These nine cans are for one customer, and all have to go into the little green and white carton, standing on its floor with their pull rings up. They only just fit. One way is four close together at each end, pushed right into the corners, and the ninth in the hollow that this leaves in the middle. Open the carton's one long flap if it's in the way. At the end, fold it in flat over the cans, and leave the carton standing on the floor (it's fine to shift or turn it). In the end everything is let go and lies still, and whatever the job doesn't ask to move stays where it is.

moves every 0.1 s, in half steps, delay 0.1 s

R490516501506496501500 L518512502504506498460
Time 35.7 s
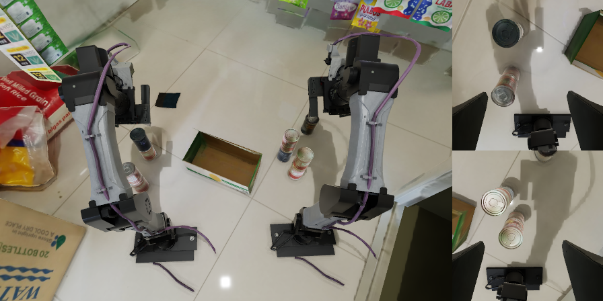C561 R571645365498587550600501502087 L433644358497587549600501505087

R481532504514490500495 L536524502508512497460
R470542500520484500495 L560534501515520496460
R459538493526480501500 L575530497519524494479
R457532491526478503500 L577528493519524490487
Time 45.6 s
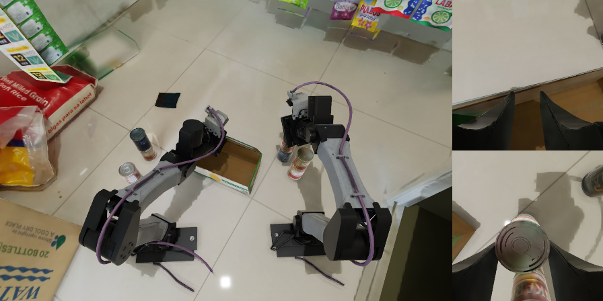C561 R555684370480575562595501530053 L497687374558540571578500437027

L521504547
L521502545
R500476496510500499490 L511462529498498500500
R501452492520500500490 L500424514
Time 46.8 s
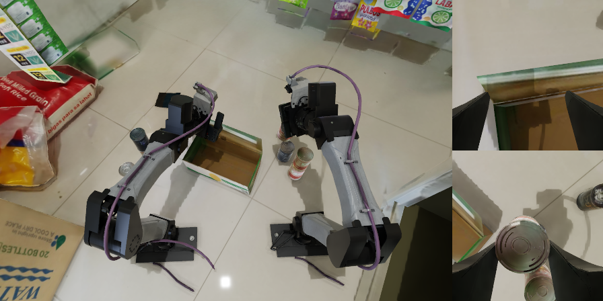C561 R545663369474570567594500535053 L482676380546550573585499447083

R461484507500514498490 L451480488503500508500
R451494504500514498490 L442484483499498508500
R433496506500512498490 L425484483497496510500
R455494509500512498490 L447480488501498508500
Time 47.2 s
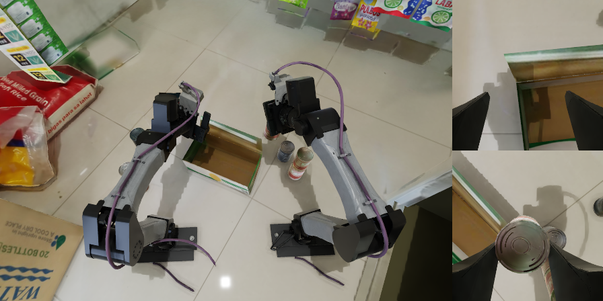C561 R534663369474571565593502536053 L471674379540554574588500452083

R456490513504514498490 L449480488503500508500
R448486514504514498490 L440484483499500510500
R432486514504512500490 L426486481497496510500
R452488515504514500490 L449484488501500508500
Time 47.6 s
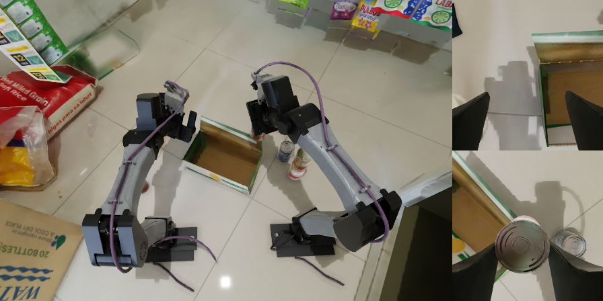C561 R524663370474572564594502535053 L461673377535557574590502456083

R454490513504514498490 L449484486503502508500
R446488514506514499490 L442486483499502510500
R430486514506512499490 L428484481499498510500
R452490513504512498490 L451484488501502510500
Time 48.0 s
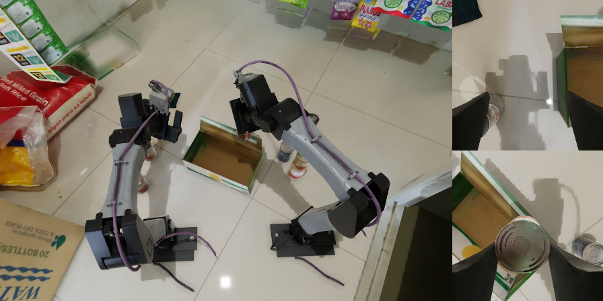C561 R510663371474572564594503534053 L448671375528560574592504462083

R454490515504514498490 L451490488499502510500
R448490514506514499490 L445496488495500509500
R432490512506512499490 L429498488493496511500
R452494511504510498490 L451500490495500509500
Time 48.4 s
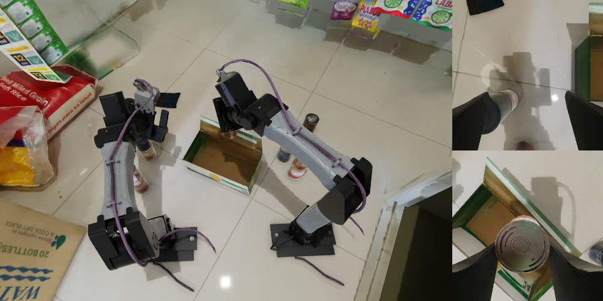C561 R500662372474572564594504533053 L439669373523563575594507465083

R454500513504512498490 L459502491497502510500
R450504512504512498490 L459504489495502507500
R436508511504510498490 L451506490493500507500
R455508509502510498490 L465506492495502505500
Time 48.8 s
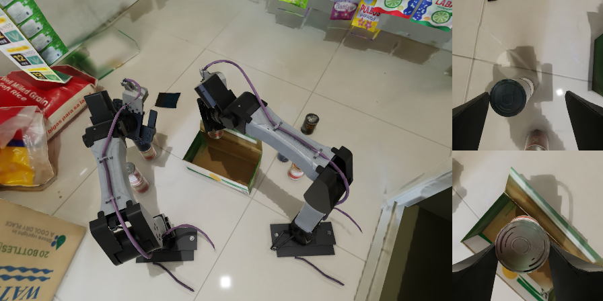C561 R487664373474573564594505532053 L428669372517566574595510470083

R473518511502510496490 L481508494498504504500
R487524511504510496490 L493510495498506502500
R489528511506510497490 L495512495498506502500
R491530509506508497490 L496512496496506500500
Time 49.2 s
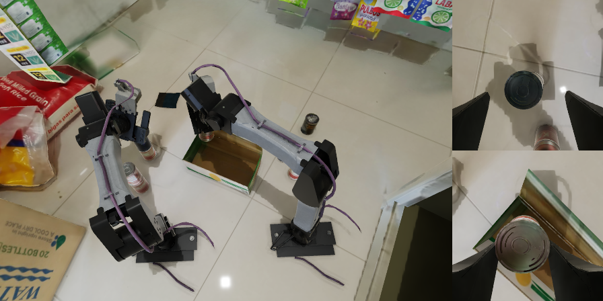C561 R481667374474572564595507531053 L424669372515566573595512470083

R500538504503508492490 L498512496
R506542503501508490490 L500510496
R508534503503506490490 L502508496
R512532503503506490490 L505506495
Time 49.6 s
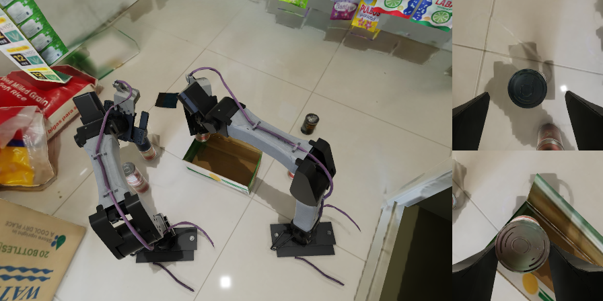C561 R478670374473572564595508530053 L423670371515567573595512470083

R514530504503506490490 L507506495
R516534502503506490490 L506506497
R514536502503506490490 L506506497
R516534502501506490490 L506506497
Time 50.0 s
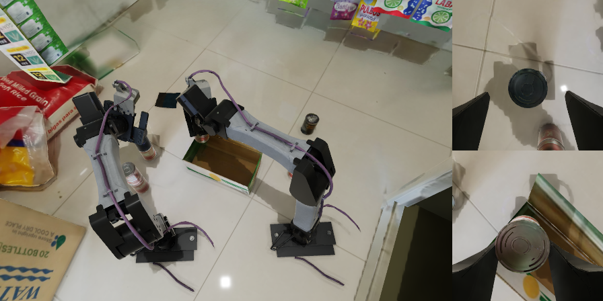C561 R478673374474572564595508530053 L423670371515567573594512470083

R516524502503506492490 L506506497
R514520502503506492490 L506506497
R516518502503506492490 L506504497
R516516502503506492490 L504502498
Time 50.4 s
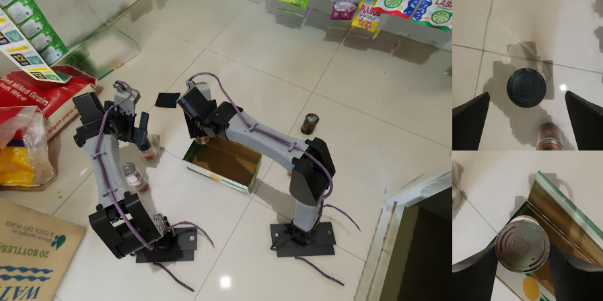C561 R478674374474572564595508530053 L423671371516567572594511468083

R516516502503506492490
R516514502503506492490
R516514502503506492490
R514510502503504492490
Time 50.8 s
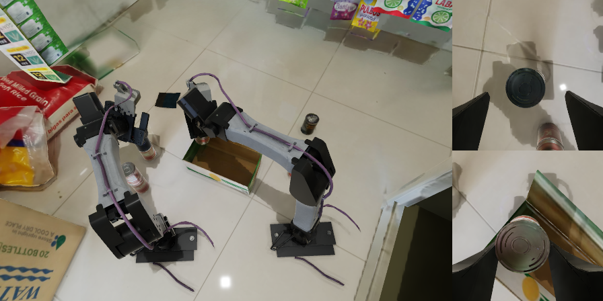C561 R478675374475572564595507529053 L423671371517567572594511468083

R512508501503504494490
R512508499503504494490
R512508499503504494490
R512508501503504494490
R510506501503502494490
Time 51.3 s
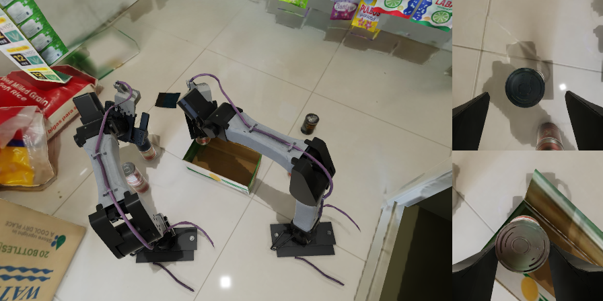C561 R479675374475572565595506529053 L424671371517567572594511468083

R510506501503502494490
R510506501503502494490
R510506501503502494490
R510506501503502494490
R508506501
R506502501
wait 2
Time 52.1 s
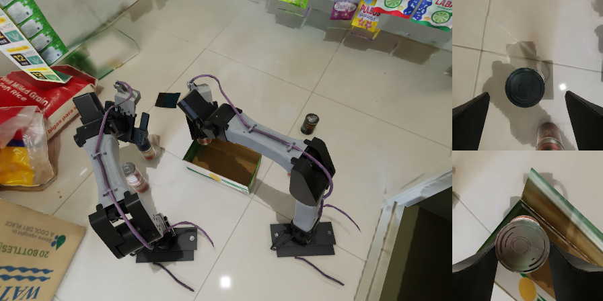C561 R480676374477572565596505528053 L424671371517567572594511468083

hold
R497514490498500496490 L496518502494500497500
R492528479497500494490 L494538503489500495500
R492550483493500489490 L491554507485500492500
R495566493489502487490 L491558505483498492500
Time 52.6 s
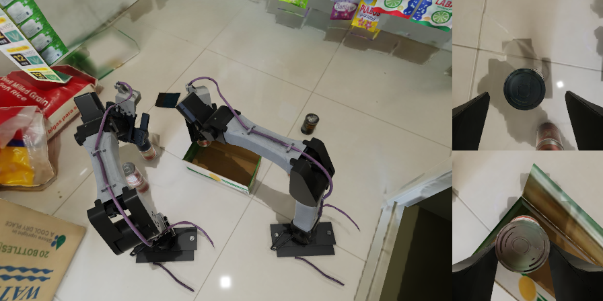C561 R479678372478573565596503529053 L423674372518570569594508467083

R498580502489502489490 L494554503485498492500
R500584504493500491490 L494548501487498492500
R502580502496498498490 L494532499491498495500
R504570500498498500490 L496520498494498497500
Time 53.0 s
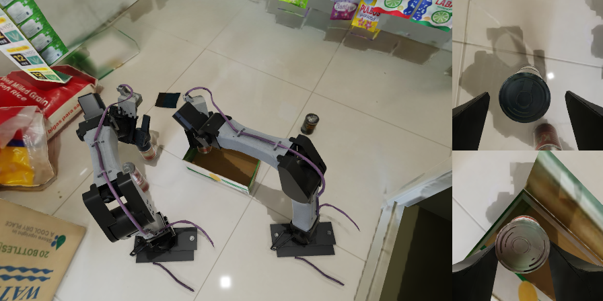C561 R477691372481576563596500530053 L423682373522575563594501466083

R506560499498496500490 L496510498
R504548502498496500490 L496506496
R503540508498494500490 L496506496
R501530508 L496506498
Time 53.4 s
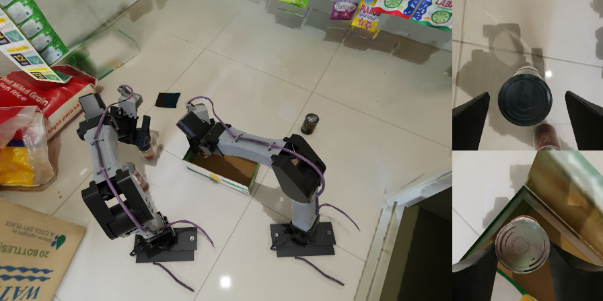C561 R477698373479574564595501531053 L423683373522575563594500466083

R501524508496496500490 L496506498
R498518514 L496506498
R498514518 L496506498
R500512516 L496506498
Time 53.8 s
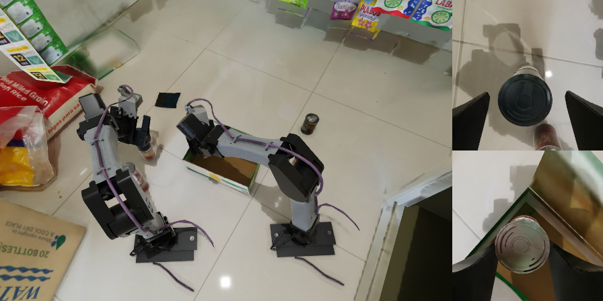C561 R477701373479574563595500532053 L423683373522575563594500466083

R499506522 L496506498
R495498528 L496506496
R493496529 L496506496
R493494525 L498506498
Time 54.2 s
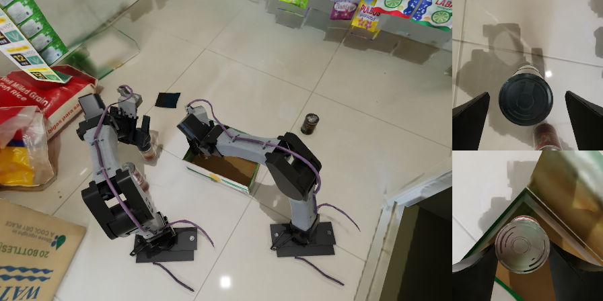C561 R477702374479575563595499532053 L422683373522575563594500467083

R493496521 L500506498
R494496517 L500506498
R494496517 L500506498
R494496517 L500506498
R494496519 L500506498
R494496517 L500506498
